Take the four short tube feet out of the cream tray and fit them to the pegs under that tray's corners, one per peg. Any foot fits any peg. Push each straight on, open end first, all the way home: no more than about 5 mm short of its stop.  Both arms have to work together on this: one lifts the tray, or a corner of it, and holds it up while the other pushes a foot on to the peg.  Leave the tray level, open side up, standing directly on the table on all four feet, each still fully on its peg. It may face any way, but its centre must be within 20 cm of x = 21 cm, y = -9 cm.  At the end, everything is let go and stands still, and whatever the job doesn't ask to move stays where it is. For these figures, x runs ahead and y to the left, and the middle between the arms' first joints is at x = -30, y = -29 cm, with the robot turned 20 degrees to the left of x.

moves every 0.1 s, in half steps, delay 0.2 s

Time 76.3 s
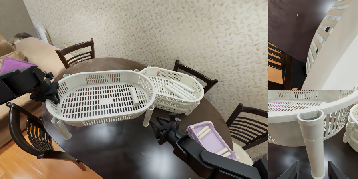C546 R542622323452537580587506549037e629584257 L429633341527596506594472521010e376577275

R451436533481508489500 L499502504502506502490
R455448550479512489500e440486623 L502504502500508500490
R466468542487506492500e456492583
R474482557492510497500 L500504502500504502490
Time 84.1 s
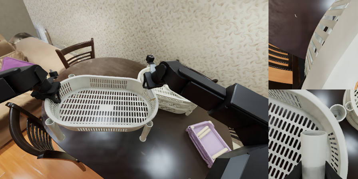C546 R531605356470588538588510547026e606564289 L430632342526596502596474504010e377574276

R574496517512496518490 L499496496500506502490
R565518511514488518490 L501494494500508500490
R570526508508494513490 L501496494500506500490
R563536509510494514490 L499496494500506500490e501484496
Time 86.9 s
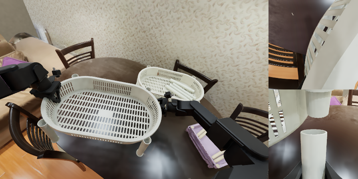C546 R543642357406525524525500597026e616598285 L431629339525597499596475490010e378568275

R491498505
R492498503
R490498503
R493498503
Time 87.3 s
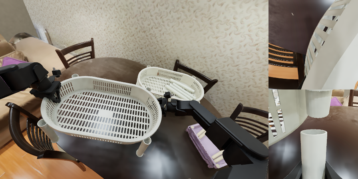C546 R543642357406525524524500597026e615598285 L431629339525597499596475490010e378568275

R496500501
hold
hold
R497490506
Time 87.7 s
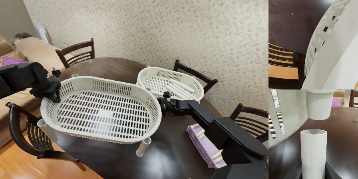C546 R542642357406525523524500597026e615598286 L431628339525597499596475490010e378568275

R496482512502502502490
R494474511
R495470507
R495468505
R495468505
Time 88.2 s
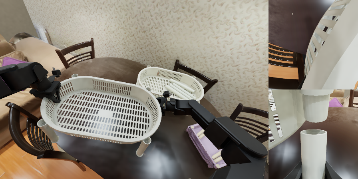C546 R541641358406525524525502597026e614598286 L431628339525597499596475490010e378568275

R493476503
R488480502
R484480502
R482482501
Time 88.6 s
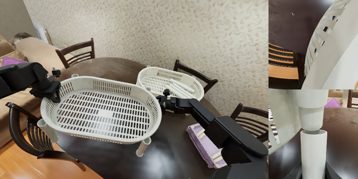C546 R541639359406525525526501597026e614598286 L431628339525597499596475490010e378568275

R482482499503496505490
R484484500505496509490
R486486502506498517490
R488492502507498521490
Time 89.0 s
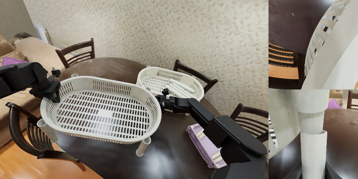C546 R539638360406523524525501597026e614598287 L431628339525597499596475490010e378568275

R488502500505500523490
R490502503505500525490 L504502501
R490500501507500525490
R492500503506500527490
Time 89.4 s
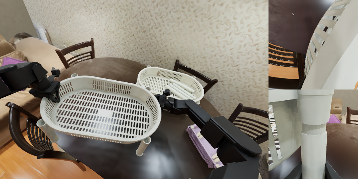C546 R537635360403505524524500597026e613602288 L431628339525597499596475490010e378568275

R494498501505500525490
R493496505505502523490
R498492502503500510490e496520497 L498504500501500508490
R500490502e503510494 L494506501502502514490
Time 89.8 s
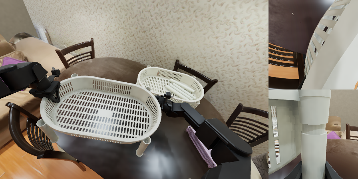C546 R535634360404485524524500597026e611607289 L431628339525597499596475490010e378568275

R504484503 L498504500500502512490
R502478502 L494508497500500514490e517472506
R500478500 L493512495499500518490e521468509
R502478500 L493508495498502516490
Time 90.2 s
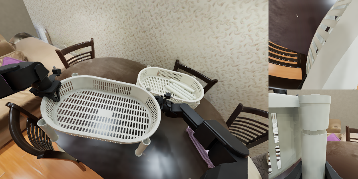C546 R535634360404484524524501597026e610610289 L430629340518598502598482489010e380566276

R504478501 L496506497499502510491
R504476501 L499508496499500506491
R504474501 L501506496499502506491
R502474500 L501508496
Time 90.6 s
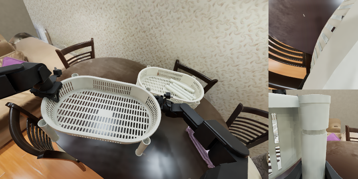C546 R535634361404485525525502597026e610610289 L429629340512599502599488490010e382563276

R502474498 L501510496
R502474498 L501510496
R500472498 L501510494
R500472498 L501508496
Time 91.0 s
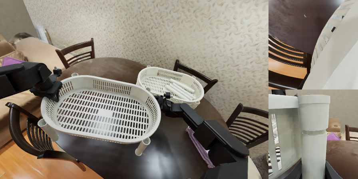C546 R535635361404485525525502597026e610609289 L429629340511599502599489489010e382562277

R500474498 L501508496
R500476500 L501506496
R498480500 L499506494e504492501
R498486500 L501506496
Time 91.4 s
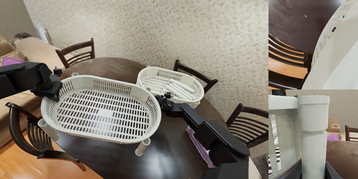C546 R535633361404485525525501597026e611609289 L429628341510599503599490489011e383562277

R500492500 L501504496
R502496502
hold
hold
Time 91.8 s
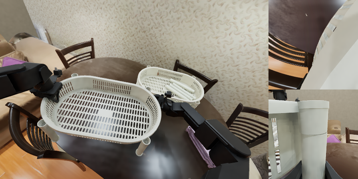C546 R534632360404483524524501597026e611608289 L429629340510600502599491489011e383561277

hold
R500500502 L506498499499500492490
L508496499498500486490
R498506500 L508494499497500481490
R500512500 L508492501499498478490
R500514500 L508488503499498478490
R500518500 L509480505499500476491
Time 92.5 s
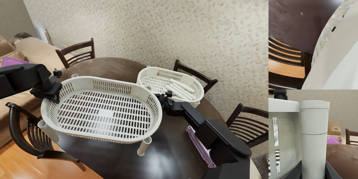C546 R535630360404482523524500597026e611608289 L430630339516599500598484490010e382563276

R502524502498502498518 L509472509503500480491
R502526502497502495518 L507472509506500487491e483516490
R504528503497502495517 L505474509505500491491e485516492
R506530499497502495500 L501478510505498491491
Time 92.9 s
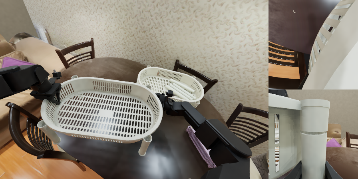C546 R535628360405480523524499597041e611608289 L431631338524597496596476489010e380566276

R527528494495502495500 L497476510505496493491
R548524487495502495500 L495474509507496493491
R573522482497504493500 L492490515505496495491
R592518481497506493500 L487508518
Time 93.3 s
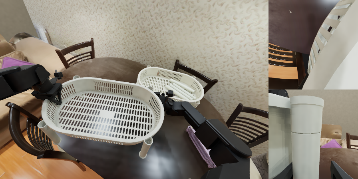C546 R535628359405479522522499598044e612608288 L433630338526597497596474488010e379568276

R585522482495506493500 L489518521
R576522476493506493500 L485532532502494500491
R574520466493506495500 L486542542
R576520460493504495500 L488550545
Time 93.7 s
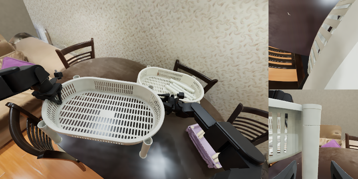C546 R549625355405479521522498597044e617604281 L432632340528596498595472487010e379570277

R563518456493502493500 L483558546498494502491
R548512460495502495500e527494455 L481562552500494502491
R541512455495500495500e525494455 L478564553499492504491
R536516461493502495500 L479566548499494504491
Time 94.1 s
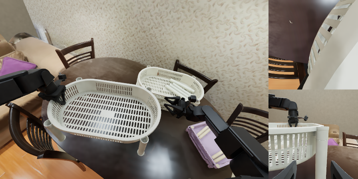C546 R560623350405480523524498597044e622601275 L432641346528596498595472486010e382575281

R530514462493502495500 L481566548500494502491
R525512463494502497500 L480564544500494502491
R521514467492500497500 L480568542499492504491
R516516472493500495500 L481566536499492504491
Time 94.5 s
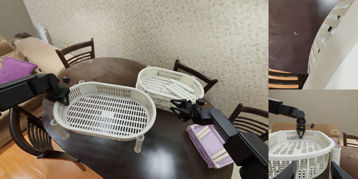C546 R566620343405480523524498597044e626598268 L431655354528596497595472485010e388583287

R513516478494502497500 L484562530500494502491e523544519
R511520481492502497500 L483546522
R510524485492500497500 L487534518502494502491
R508526489493500495500 L492524517504494503491
